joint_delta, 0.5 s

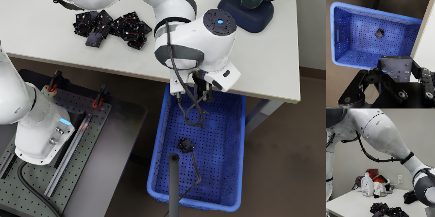R joints -35 12 -30 -130 12 142 -3, 226 -490 114, 4 -1 -100, 95 30 3, 63. Camera -152 -481 831, 37 12 -92, 30 -95 0

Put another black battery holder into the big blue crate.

R482522487528486480504460
